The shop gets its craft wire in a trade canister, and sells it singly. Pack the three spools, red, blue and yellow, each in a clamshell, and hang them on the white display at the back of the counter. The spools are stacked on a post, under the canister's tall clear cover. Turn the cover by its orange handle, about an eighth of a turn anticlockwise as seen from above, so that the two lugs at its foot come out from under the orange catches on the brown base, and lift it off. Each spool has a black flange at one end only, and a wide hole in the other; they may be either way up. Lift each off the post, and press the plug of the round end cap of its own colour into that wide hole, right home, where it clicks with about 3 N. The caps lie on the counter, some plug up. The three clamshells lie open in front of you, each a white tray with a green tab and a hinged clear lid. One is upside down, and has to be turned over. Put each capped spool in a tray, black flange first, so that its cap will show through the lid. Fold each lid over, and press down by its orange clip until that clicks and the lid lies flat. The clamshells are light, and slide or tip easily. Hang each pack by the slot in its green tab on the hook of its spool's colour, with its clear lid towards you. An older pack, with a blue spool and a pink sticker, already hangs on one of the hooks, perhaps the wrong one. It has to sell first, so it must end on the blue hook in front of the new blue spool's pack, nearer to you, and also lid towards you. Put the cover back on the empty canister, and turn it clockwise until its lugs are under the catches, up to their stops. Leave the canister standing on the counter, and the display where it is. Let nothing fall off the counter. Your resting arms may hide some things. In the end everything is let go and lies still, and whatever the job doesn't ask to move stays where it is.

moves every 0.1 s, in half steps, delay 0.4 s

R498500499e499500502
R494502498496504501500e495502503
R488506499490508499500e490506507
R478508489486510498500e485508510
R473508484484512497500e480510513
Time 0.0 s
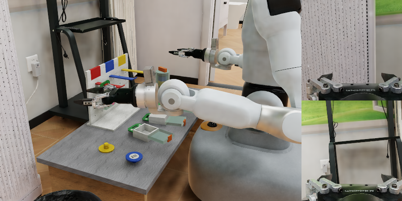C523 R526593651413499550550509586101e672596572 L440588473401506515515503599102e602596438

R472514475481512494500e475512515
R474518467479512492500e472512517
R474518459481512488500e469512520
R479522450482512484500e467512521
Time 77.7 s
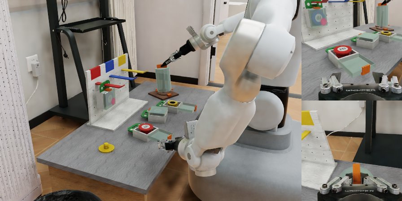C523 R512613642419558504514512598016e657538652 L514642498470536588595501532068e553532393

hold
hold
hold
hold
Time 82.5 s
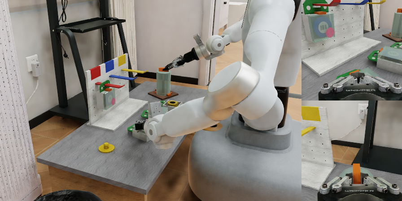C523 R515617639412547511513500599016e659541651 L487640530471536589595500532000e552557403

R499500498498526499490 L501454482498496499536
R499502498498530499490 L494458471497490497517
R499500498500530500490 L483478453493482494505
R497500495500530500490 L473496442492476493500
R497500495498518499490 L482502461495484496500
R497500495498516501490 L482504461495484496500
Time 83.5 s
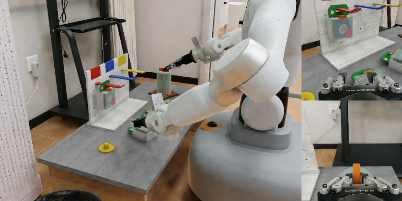C523 R515617640421547540545500589016e654556647 L482634517458542580588499547044e553544396

R497500497500518500490 L476506453493480494500
R495500496500516500490 L478504460495484496500
R496502499500516500490 L480506461495484496500
R496502499499514502490 L480504461495484496500
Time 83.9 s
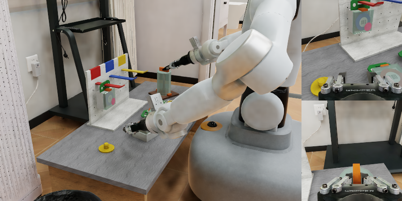C523 R515617640428547551558500582016e649565643 L476636507447549570579499561044e553540395

R496502499499512502490e485536473 L486502471495488496500
R496502499498508499490e491532474 L491500483496492499500
R496502499498510499490 L492498485498492499500e507500498
R498502499498510499490 L492500485499494498500
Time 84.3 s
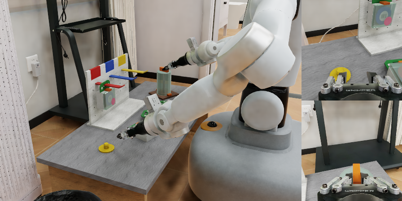C523 R516617640435547560567500574016e644573639 L472637498441553560571499571044e554536394

R496502499500510500490 L493500488499494498500
R498502499500510500490 L491500487498494499500
R496502499500510500490e491534466 L493502488498494499500
R496502501500510500490e493536460 L493500488499494498500
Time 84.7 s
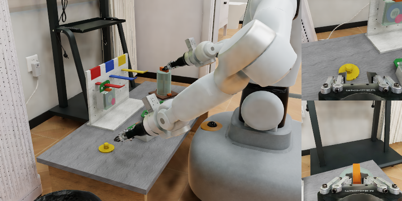C523 R516617640439547564573500569016e642578634 L470638494438556555566500575044e554535393

R498502501498508501490 L495500490
R499502502498512501490 L497496495
R499502502500520500490
R496502501500514500490e481538451
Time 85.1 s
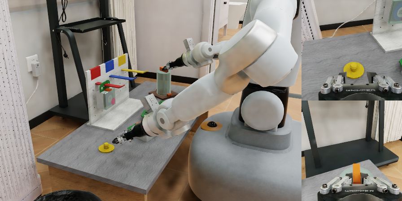C523 R515617640444547568577499564016e639583630 L468639491436557552563500578044e554535393

R494502500e498524466
hold
hold
hold
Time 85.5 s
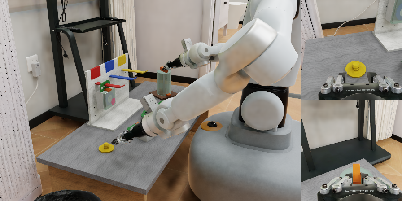C523 R516617640450547573583500556016e635588624 L468639490436558551562500578044e554535393

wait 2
R500500500500500500540
R500500500500500500540
R502500501500500500540
R502500501500500500540
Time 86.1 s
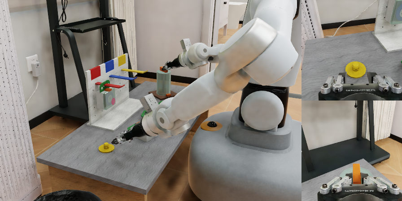C523 R515617640451547574583500555016e635591621 L468638490436558551562500578044e554535393

R502500501500500500540
R502500501500500500531
R502498501500500500516
R502498501500500500505
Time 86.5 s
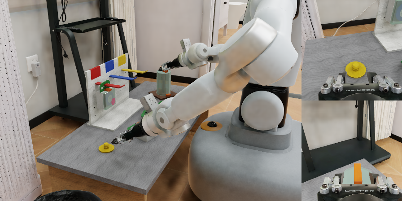C523 R515617640451547573583500555060e635591620 L468638490436558551562500578044e554535393

hold
hold
hold
R502486499500492500500 L487512509
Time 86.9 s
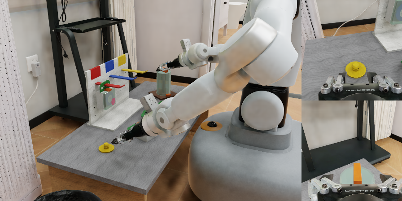C523 R515617640451547573583500555097e636591621 L468638490436558551562500578044e554535393

R506474495500482500500 L475522520
R510460495500476500500e556476523 L464528529
R512456493500472500500e562472522 L457530531
R510468486499478498500 L461526526
R508482481497484495500 L469522520
R496500457493486490500 L474520517
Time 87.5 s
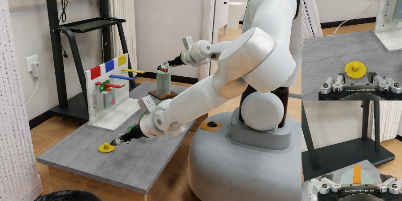C523 R516614639445547569578500562097e640588624 L465641493437558551562500578044e554540395

R492512443492488483500 L478520517
R482522413486484477500e449530477 L486512511
R477530393483480472500 L494506505
R478520406485482479500
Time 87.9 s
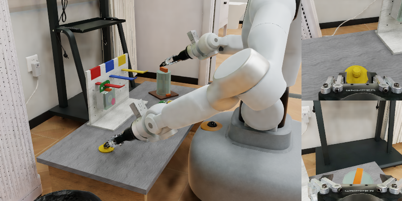C523 R517610636437551559568499573097e646584627 L459646497436558551562500578044e554551399

R480516425488486484500e439502503
R485516444492490485500e445488517
R484510454493490488500
R488514449492490485500
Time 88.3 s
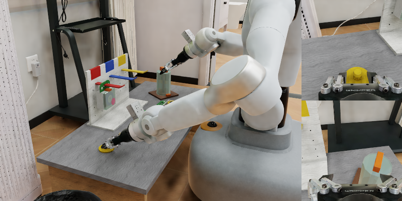C523 R515615619442567546558494581097e638588624 L456648499436557551562500578044e553554401

R489516445492490483500e360318649
R482516441497486474500e341330608
R478524419494478469500e354392534
R469526407492478471500
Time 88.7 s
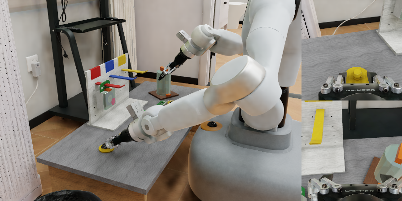C523 R513619605446577535551497586097e626585626 L456648499436558551562500578044e553554401

R473532394486478469500
R475532395484480470500e404482457
R475530401485482473500e409476456
R479522429492486479500
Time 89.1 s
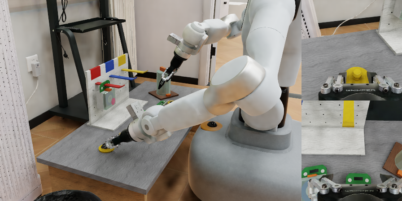C523 R512625589459588522540495592097e601562641 L456648499436558551562500578044e553555401

R484518449494490486500
R490510476496496493500e470480489
R494504492e484478499
R494500507
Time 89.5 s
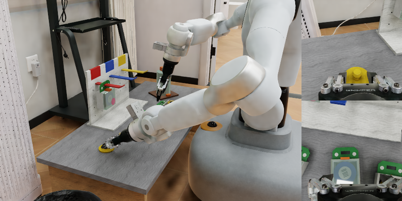C523 R508631568477597507526499597097e584559634 L456648499436558551562500578044e553555401

hold
hold
hold
hold
